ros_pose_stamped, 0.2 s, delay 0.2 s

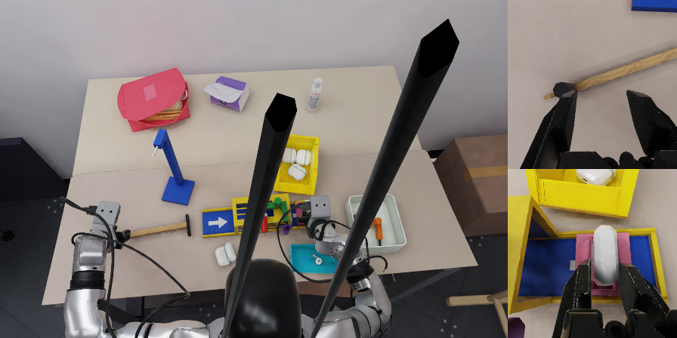R 343 -164 46, 71 7 -70, 4 -100 -6, 21. L 290 349 108, 54 -4 -84, -18 -98 -6, 45. Camera -49 21 1004, 49 -3 -87, -5 -100 1
right_pose: {position: {x: 0.3431, y: -0.1635, z: 0.0465}, orientation: {x: -0.922, y: -0.007, z: -0.384, w: 0.037}}
right_gripper: {position: 0.0205}
left_pose: {position: {x: 0.2900, y: 0.3490, z: 0.1083}, orientation: {x: -0.954, y: 0.094, z: -0.284, w: 0.005}}
left_gripper: {position: 0.0448}

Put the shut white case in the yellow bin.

right_pose: {position: {x: 0.3390, y: -0.1659, z: 0.0573}, orientation: {x: -0.923, y: -0.009, z: -0.382, w: 0.034}}
right_gripper: {position: 0.0104}
left_pose: {position: {x: 0.2735, y: 0.3149, z: 0.1022}, orientation: {x: -0.958, y: 0.226, z: -0.175, w: 0.012}}
left_gripper: {position: 0.0512}
